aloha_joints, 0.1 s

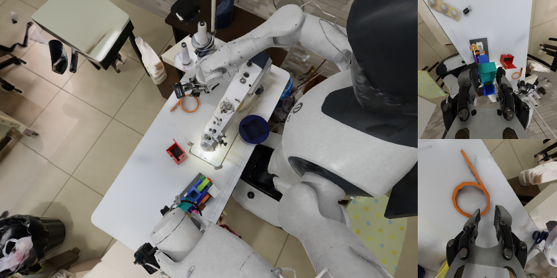R joints -4 -72 -23 -63 -11 5 38, 567 -64 67, 41 21 -88, 75 -63 20, 31. L joints -106 -63 120 -127 -115 35 -17, 288 440 357, 22 10 -97, 94 -29 18, 36. Camera 237 308 1017, 12 -21 -97, -87 -50 0
[-1.858, -1.098, 2.099, -2.211, -2.001, 0.617, -0.297, 0.30, -0.070, -1.264, -0.400, -1.097, -0.189, 0.083, 0.660, 0.26]

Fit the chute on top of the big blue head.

[-1.849, -1.084, 2.102, -2.195, -2.006, 0.623, -0.326, 0.00, -0.070, -1.264, -0.400, -1.097, -0.189, 0.083, 0.660, 0.27]
